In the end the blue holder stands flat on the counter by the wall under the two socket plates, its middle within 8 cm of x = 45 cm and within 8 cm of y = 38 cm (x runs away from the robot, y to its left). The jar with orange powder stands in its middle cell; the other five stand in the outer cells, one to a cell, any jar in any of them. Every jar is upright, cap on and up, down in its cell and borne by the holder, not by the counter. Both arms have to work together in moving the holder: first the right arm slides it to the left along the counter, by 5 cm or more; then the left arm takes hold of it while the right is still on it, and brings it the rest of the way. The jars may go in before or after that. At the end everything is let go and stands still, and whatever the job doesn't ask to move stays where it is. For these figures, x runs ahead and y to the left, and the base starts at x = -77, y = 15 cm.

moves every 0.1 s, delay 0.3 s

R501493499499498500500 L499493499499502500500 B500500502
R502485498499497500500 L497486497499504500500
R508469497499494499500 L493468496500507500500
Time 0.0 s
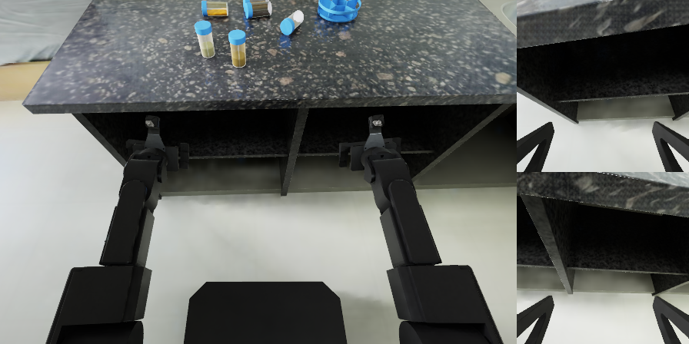C560 R572632350507554584599484502099e582607233 L434632348487555583599516504099e433607230

R512458495499491499500 L488457493499509501500
R521442494499489499500 L482441491499512501500
R523435491498487499500 L482433489497515500500
R532429495500487497500 L479424492498517503500
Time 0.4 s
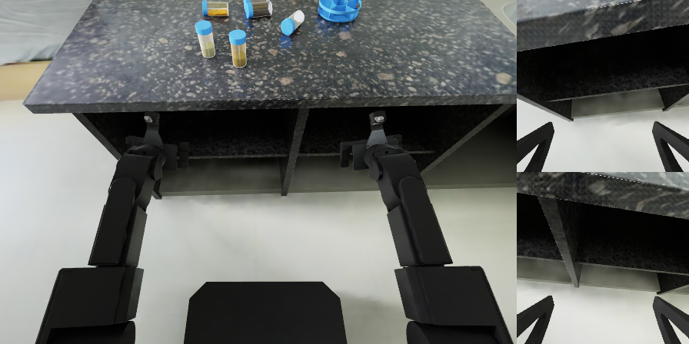C560 R571625348497559581598487513099e588605233 L436625345498560580599513493099e426604230

R535430497499486498500 L482420497499518502500
R542436497498486498500 L484420499499519501500
R546440497497486497500 L485425498497520501500
R547445497496486497500 L484433498497518502500
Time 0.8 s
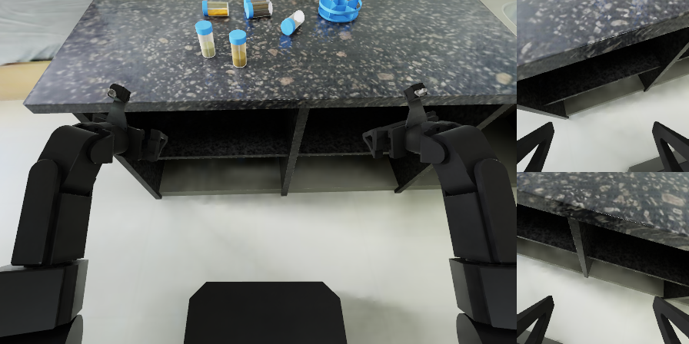C560 R579603343477566572593493536099e605596236 L432602339521569569593506465099e409595233

R549449498495487498500 L484441500497516502500e450440521
R546456497495489498500e550435507 L488461499496512501500e457443512
R542460498495491498500e545432505 L484474499496507504500
R533474496494492496500 L493481500497505500500
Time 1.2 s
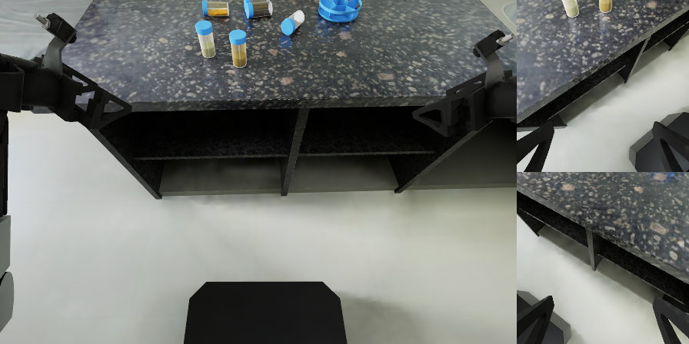C560 R592580340459569559580496560099e625577241 L430574336544570556578500438099e393579242

R525481500495494498500 L497485501498505500500e483469504
R514489500496496500500e515464503 L497491501e481467498
R515491501497498499500e516462499 L488496501499499504500
R513496496497499497500 L495499502
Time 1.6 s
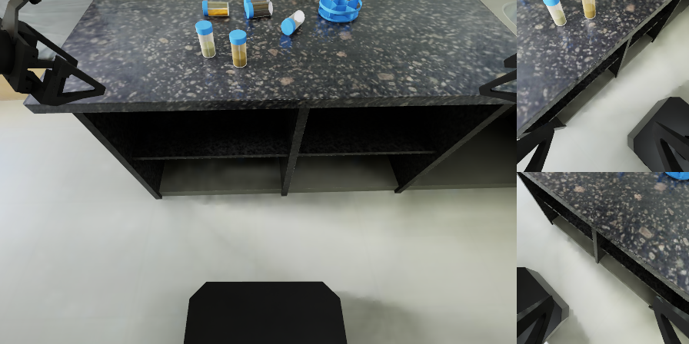C560 R604566338451572549571499571099e639557243 L429566335550572547571497429099e382565245

R507499501 L500500502e497494500
R501502500 L500499502e497495500
R501502500 L498498501
R501503500 L497496502
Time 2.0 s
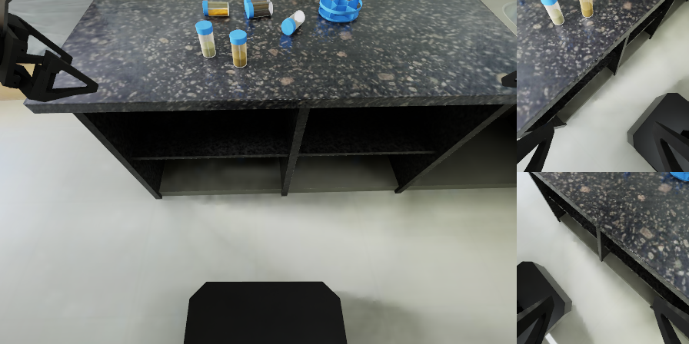C560 R608563339451573547569500572099e642549244 L426565335547574547571499430099e379558245

R501503500 L497495502
R501503500 L497496502
R501502500 L497496502
L497497501
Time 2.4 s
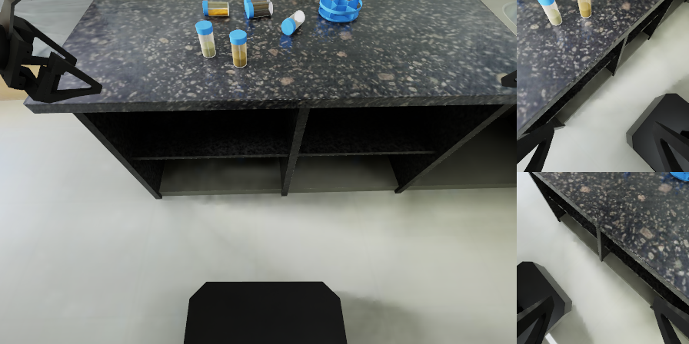C560 R607563339451573547569500572099e642549244 L426566335547575547571499429099e378558245

L497497501
L497497501
L497497501
L497497501
L498497501
L499498502
L499498501
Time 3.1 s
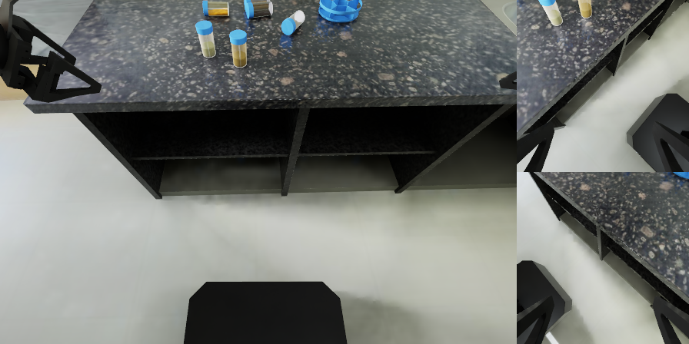C560 R608564339451574547569500572099e642549244 L426565335547575547571499430099e378558245

hold
hold
B505500500
B510501500
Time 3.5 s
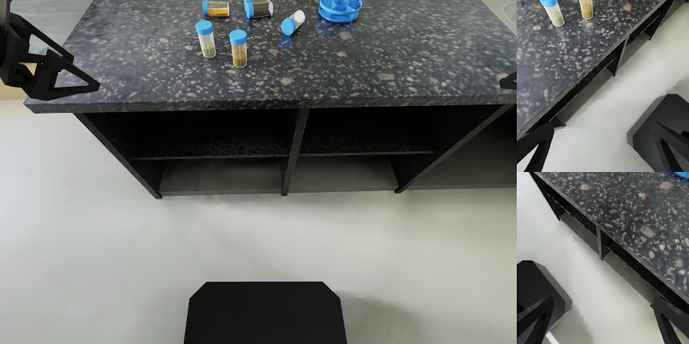C560 R608564339451574547569500572099e642549244 L426565336547575547571499430099e378557245

B515501501
B519501501
B520502501
B520502500
B520503501
B520503501
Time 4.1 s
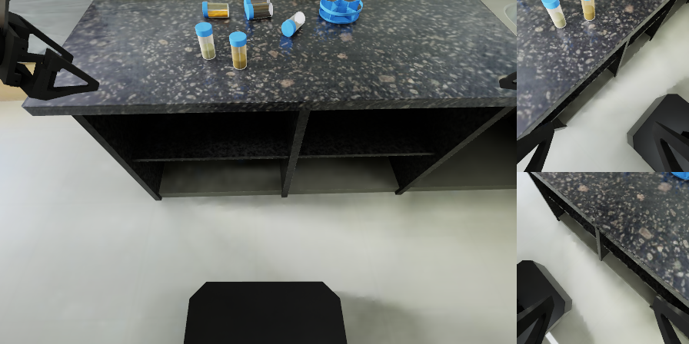C560 R608563337452574547570500571099e641548242 L426564338548575546570499429099e377556247

B520503501
B520503501
B520503501
B520503501
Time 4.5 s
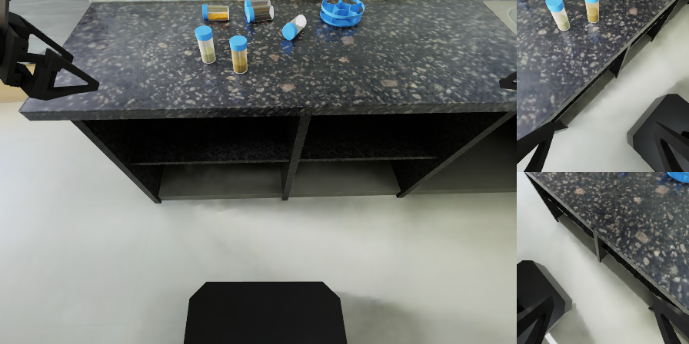C560 R608562336453574548572500570099e639547240 L426563340549575545568499427099e375556251

B520503501
B520503501
B520503501
B520503501
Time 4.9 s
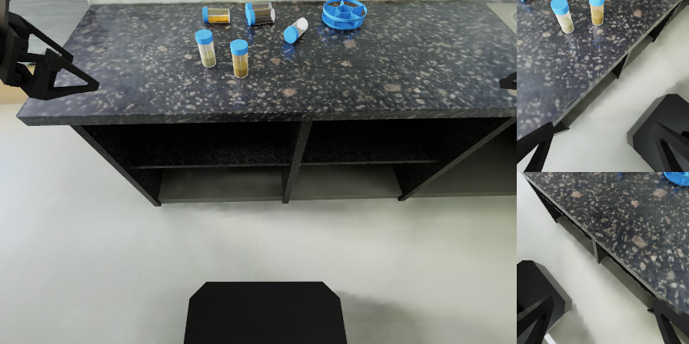C560 R605561342451574547569500572099e639546247 L423562339547575547571499430099e375555249

B520502501
B520502500
B520502500
B520503501
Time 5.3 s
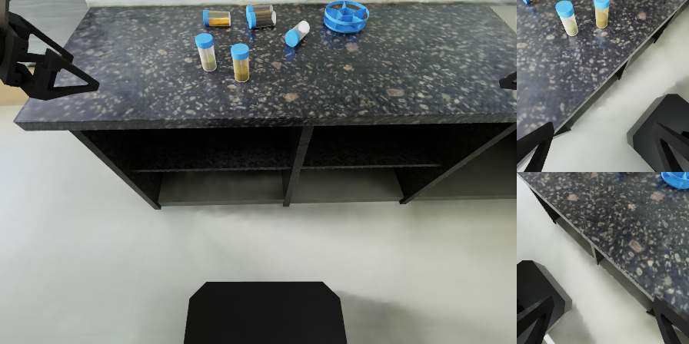C560 R608564339452574547570500572099e642549244 L426565337547575547571499429099e378558246

B520503501
B520503501
B520503501
B519503501
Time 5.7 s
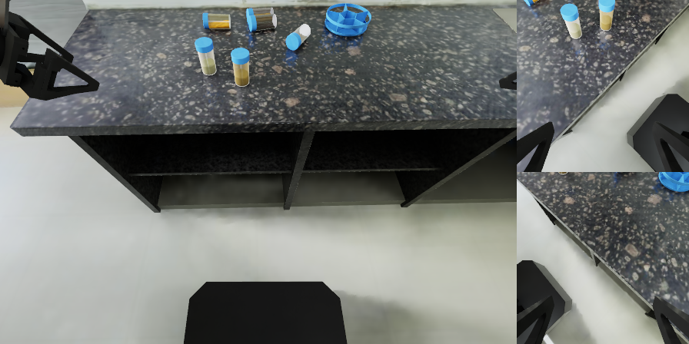C560 R606564339452574547570500571099e639549244 L424565339548575547570499429099e375557249

B519503501
B519503501
B520503501
B520503501
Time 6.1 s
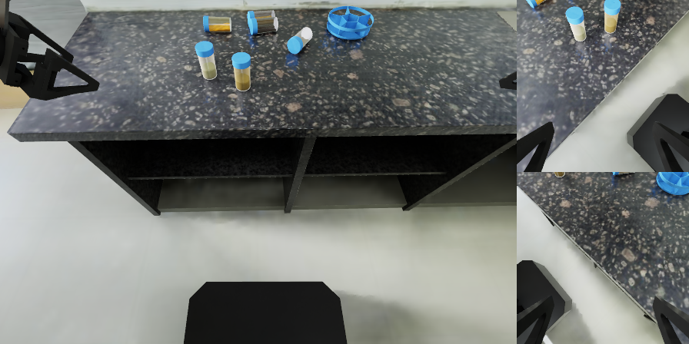C560 R604561338452574547570500572099e638546243 L422562337547575547571499429099e374555246

B520503501
B520503500
B520503500
B520503501
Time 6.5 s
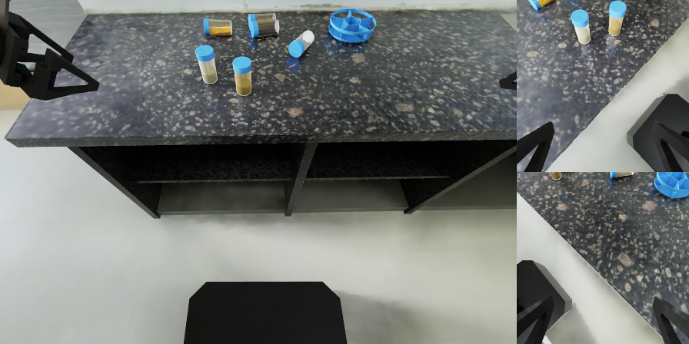C560 R605563338452574548570500571099e638548242 L423564338548575546570499429099e374557248

B520503501
B520503501
B520502501
B520502501
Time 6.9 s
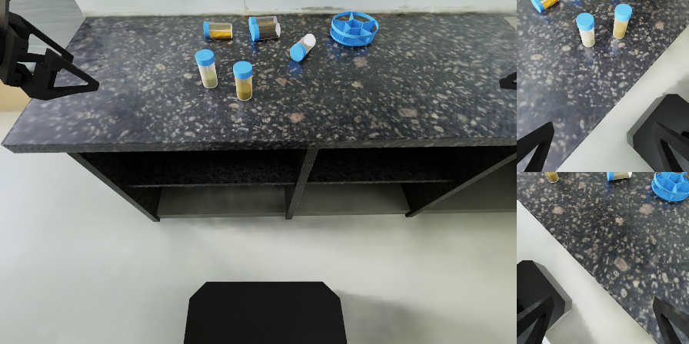C560 R607564338452574547570500571099e640549242 L425565338548575546570499429099e376558248

B520502501
B520503501
B520503501
B520503501
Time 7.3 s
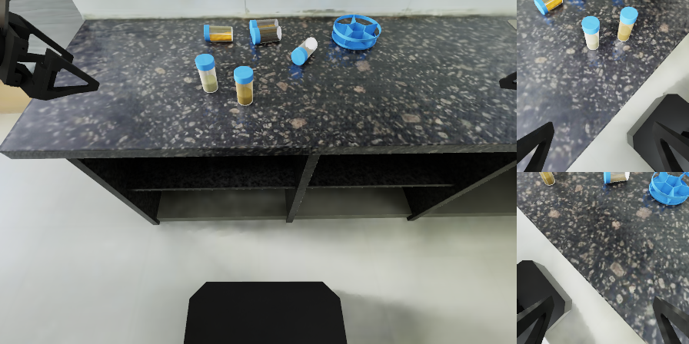C560 R606563335452574548571500571099e639548240 L424564337548575546570499428099e375557247

B520503501
B520503500
B520503501
B520503501
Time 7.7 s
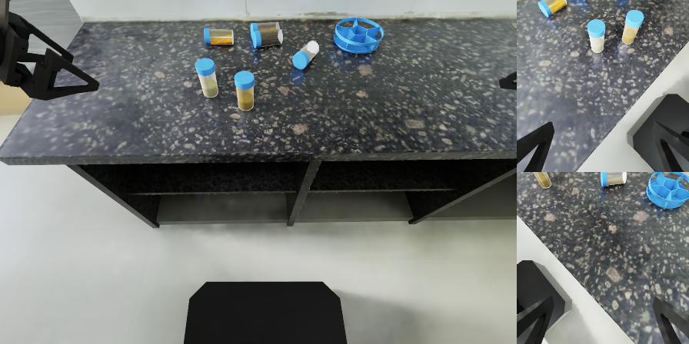C560 R602565338452574547570500571099e636550243 L420566337548575547570499429099e371559247

B520503501
B520503501
B519503501
B519503501
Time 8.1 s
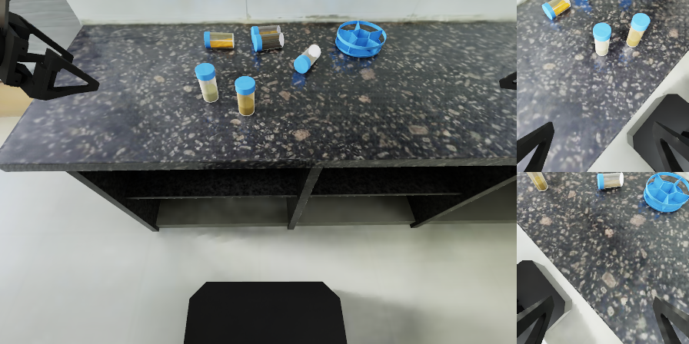C560 R612565339452574547570500571099e645550243 L430566339548575546570499429099e381559249

B519503501
B520503501
B520503500
B520502500
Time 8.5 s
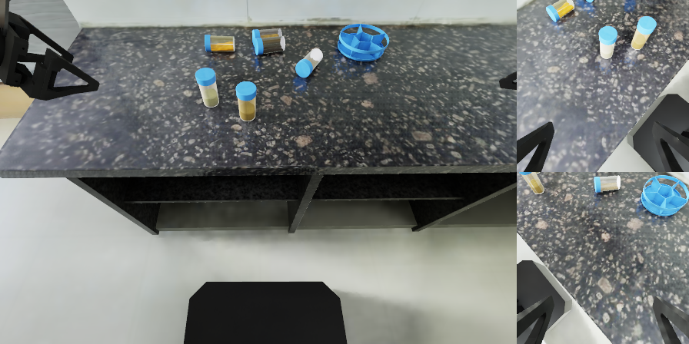C560 R604565340452574547570500572099e638550245 L422566338547575547571499429099e374558248

B520502501
B520502501
B520503501
B520503501
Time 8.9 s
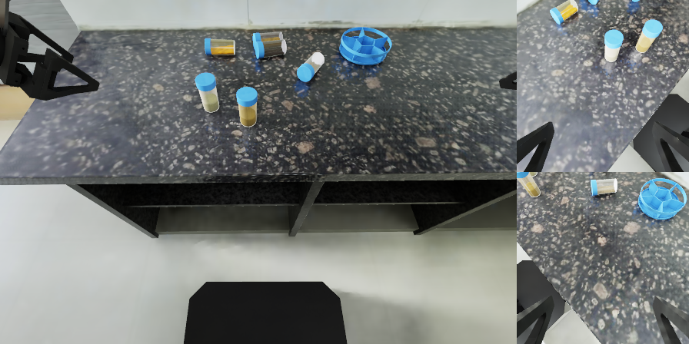C560 R606562340451574547569500572099e641547245 L424563337547575547571499430099e377556247

B520503501
B520503501
B520503501
B520503501
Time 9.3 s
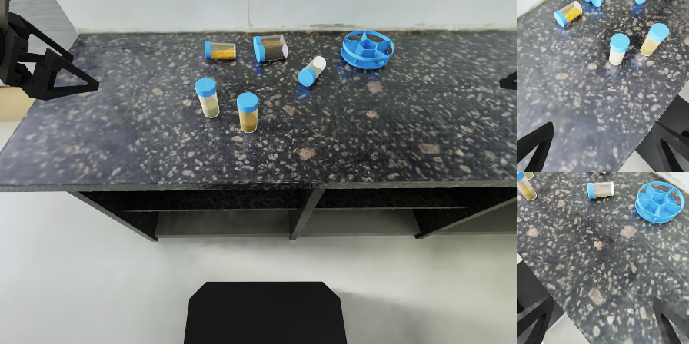C560 R606564341451574546568500573099e641549247 L424565336547575548572499431099e377557245

B520503501
B520503501
B520503500
B520503500
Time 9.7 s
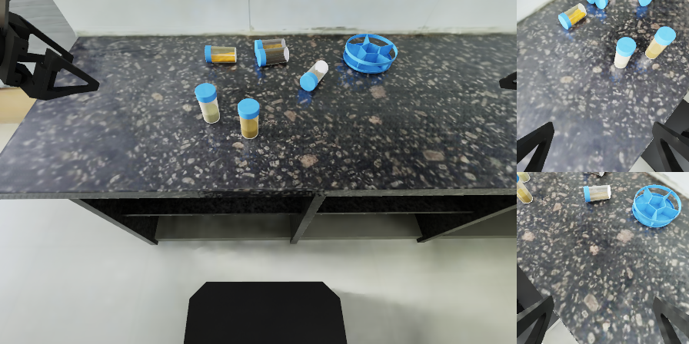C560 R608563341452574547570500572099e642548246 L426564340547575547571499429099e377557249

B520503501
B520503501
B520503501
B520503501
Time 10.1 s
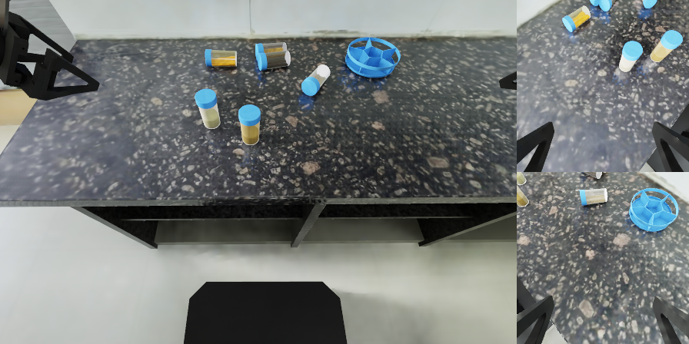C560 R610562339452574548571500571099e642547244 L428563340548575546570499428099e378555250

B520502501
B520502501
B520502501
B519503501
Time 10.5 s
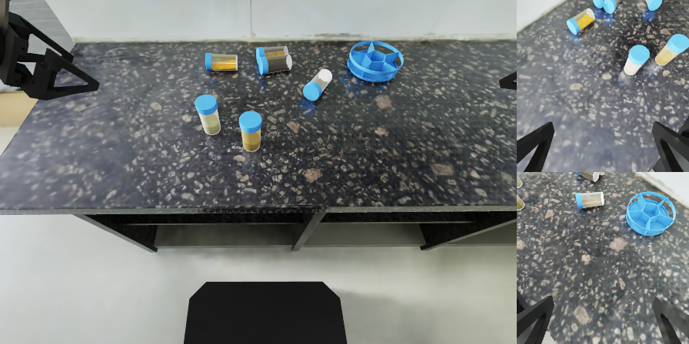C560 R610566337452574547570500572099e644551242 L428567336548575547571499429099e380559245

B519503501
B519503501
B520503501
B520503500
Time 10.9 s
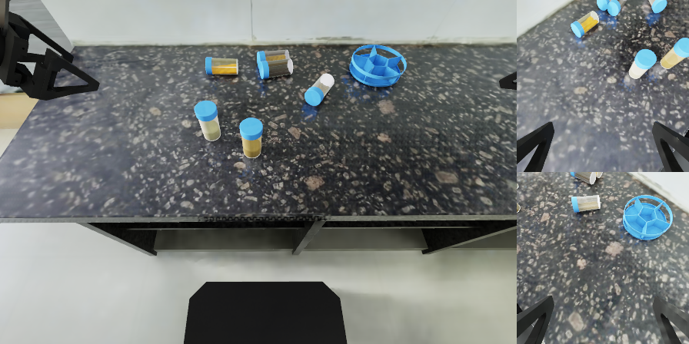C560 R606562339452574548571500571099e639547244 L424563340548575546570499428099e375556250

B520503501
B520503501
B520503501
B520503501
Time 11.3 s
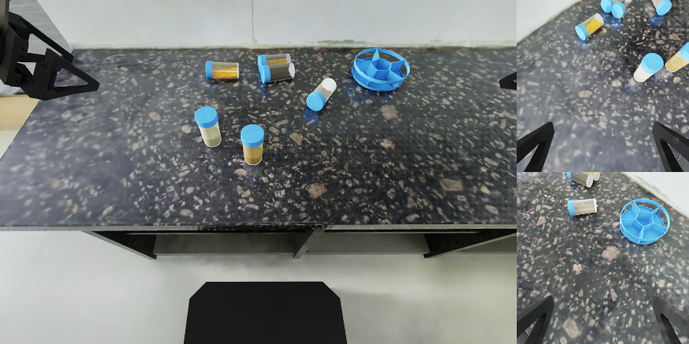C560 R607564338452574547570500571099e640549243 L425565337548575546570499429099e376558247

B520503501
B520503501
B520503500
B520503501
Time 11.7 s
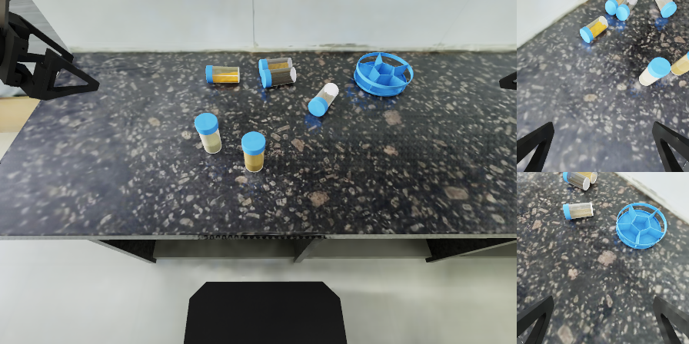C560 R609562341452574547570500571099e642547245 L427563341548575546570499429099e378556250

B520503501
B520502501
B520502501
B520502501
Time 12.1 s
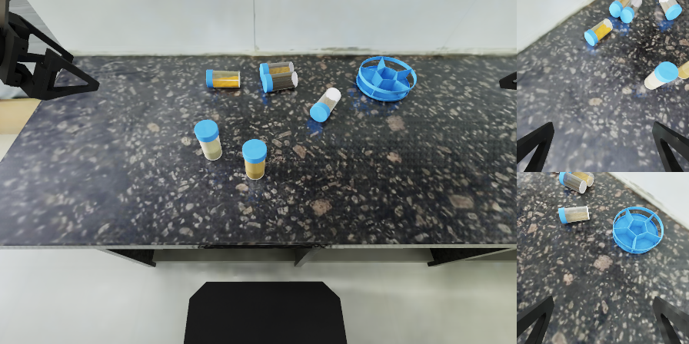C560 R609562338452574547570500571099e643547243 L427564338548575546570499429099e379556248

B520503501
B520503501
B515503500
B510502500
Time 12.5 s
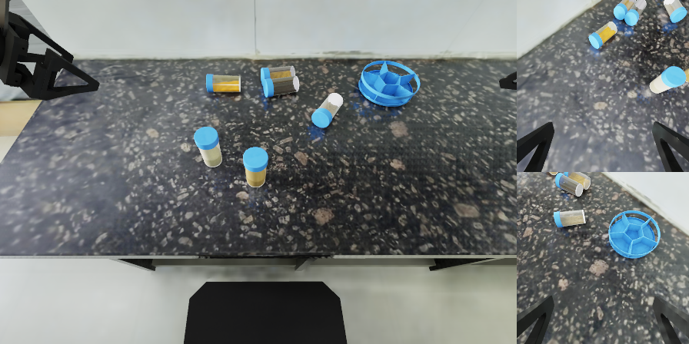C560 R609562339452574547570500572099e642547244 L427563338548575547571499429099e378556247

B505502500
hold
hold
hold
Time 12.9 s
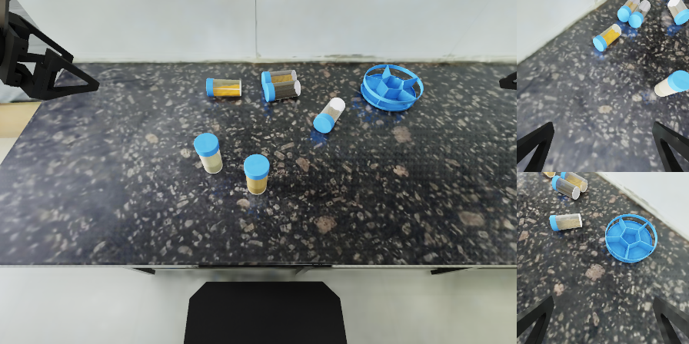C560 R607563335452574547570500571099e640548240 L425564335548575546570499429099e376557245

B501506500
B501510500
B501515500
B501518500
B501519500
B501520500
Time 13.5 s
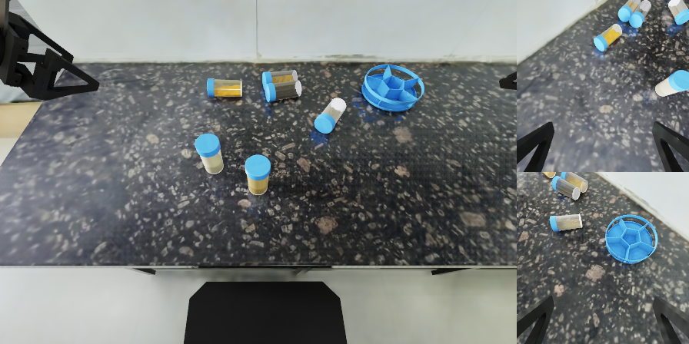C560 R606563335452574547570500571099e639548240 L424564335548575546570499429099e375557245

B501520500
B500520500
B500519500
B500519500
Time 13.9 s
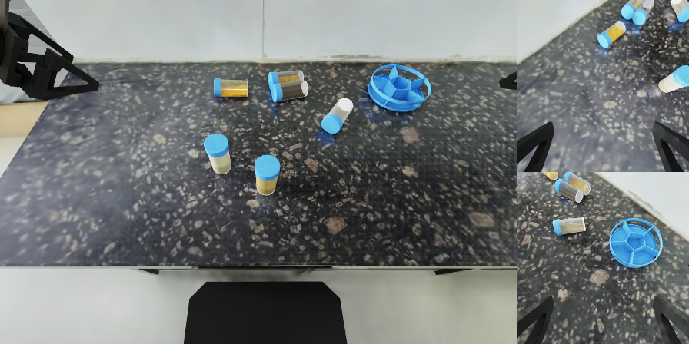C560 R607564336452574547570500571099e640549241 L425565337548575546570499429099e376558246

B500519500
B500519500
B500520500
B500520500
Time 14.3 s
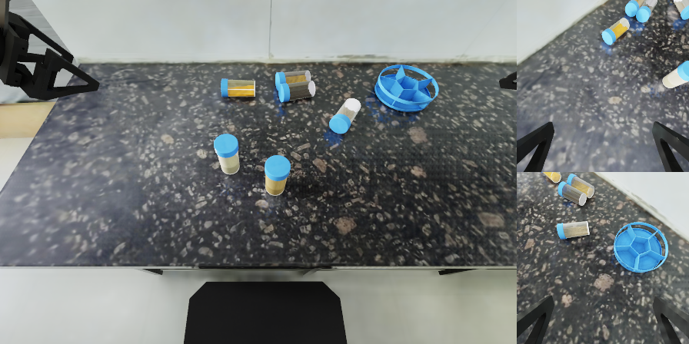C560 R606564338452574547570500571099e640549243 L424565338548575546570499429099e376558248

B500520500
B499520500
B499520500
B499520500
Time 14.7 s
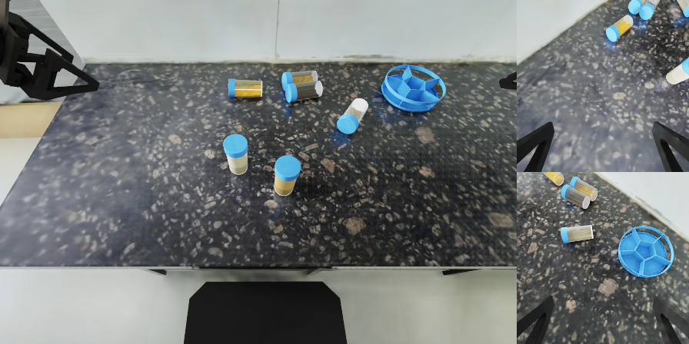C560 R608561338452574548570500571099e641546242 L426562338548575546570499429099e377555248

B499519500
B499515500
B499510500
B499505500
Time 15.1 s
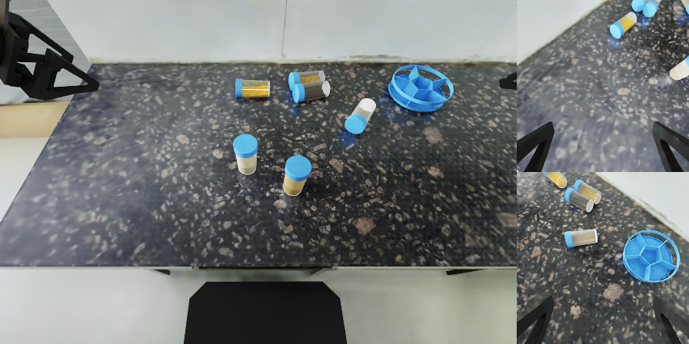C560 R609562339452574547570500572099e643547244 L427563337547575547571499429099e379555247

hold
hold
hold
R495500502500500500472
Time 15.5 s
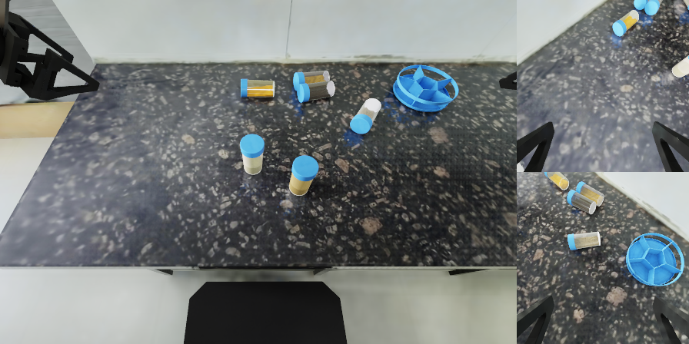C560 R610564335452574548571500571099e642549240 L428565336548575546570499428099e378558246

R490501504500500499472
R477504509497496494486e498492518
R464504513494492490500e495488532
R453504517490488482500
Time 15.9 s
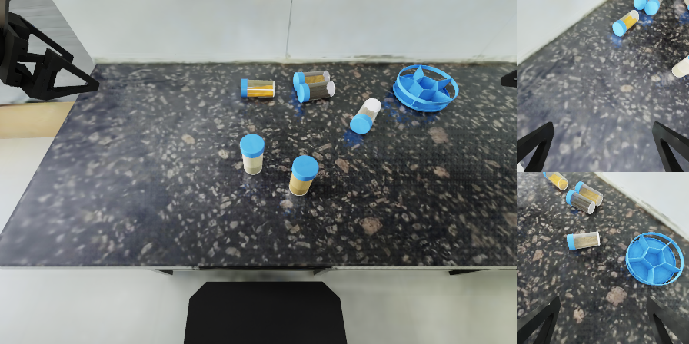C560 R610565336454575548572500569069e642548242 L428565336548575546570499428099e378558246

R445506521488485479500
R431508526488481480500e474470572
R437512526488482477500e471443572
R448515524488482474500
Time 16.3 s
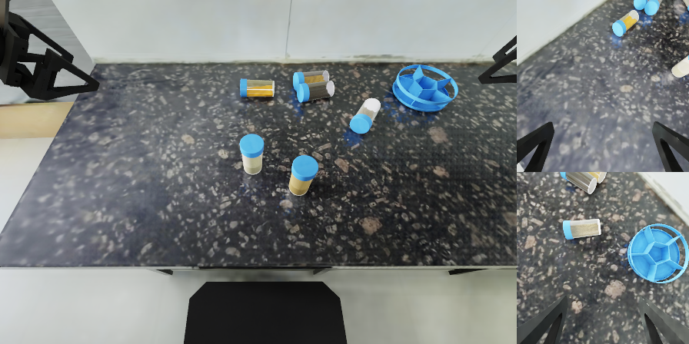C560 R597567341470591530563495578071e638541257 L428565336548575546570499428099e378558246

R443518525488481474500
R437523526491479475500e431459570
R442526526494478475500
R445526527499479477500
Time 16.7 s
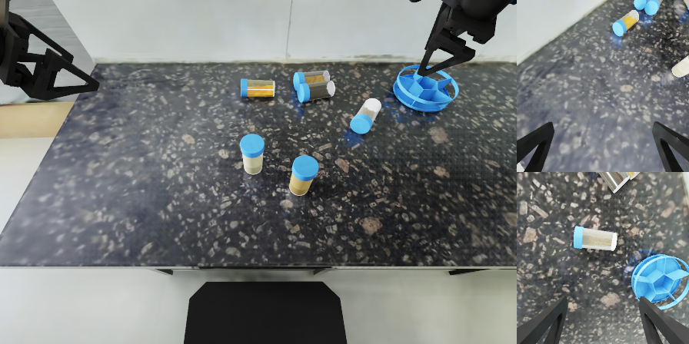C560 R575572352498599511539491592071e623526283 L428565336548575546570499428099e378558246

R445527527503479479500
R444528524506480483500e426496530
R444530522509482485500e427496523
R459522517509485485500
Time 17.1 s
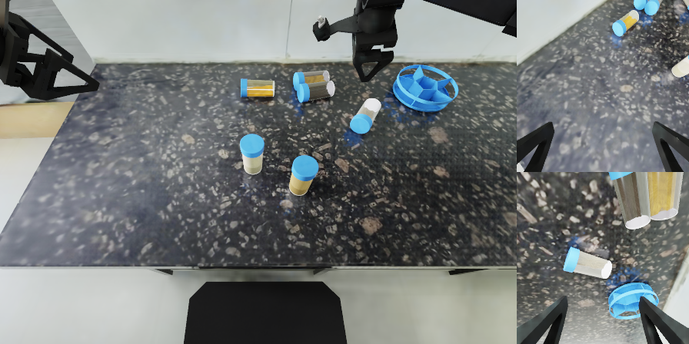C560 R555583362529595513504485599071e595518304 L428565336548575546570499428099e378558246

R465516513507489491500
R480516508504494495500
R486518502501497498500e477502503
R492517499e483501502
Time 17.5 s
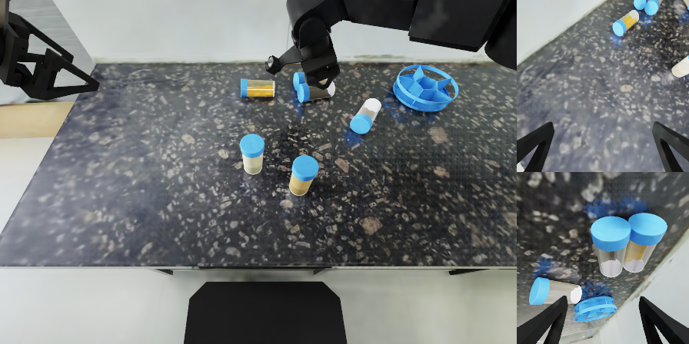C560 R538592371540586533479474594071e574519312 L427565336548575546570499429099e378558246

R494511498500498497500
R491507498
R490506499
R490506498
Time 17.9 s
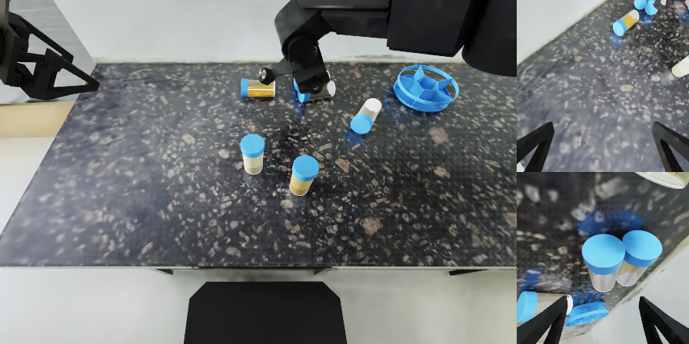C560 R537598371542584534478474594071e568520313 L428565336548575546570499428099e378558246

R491505497
R491503497
R491502498
R491502497
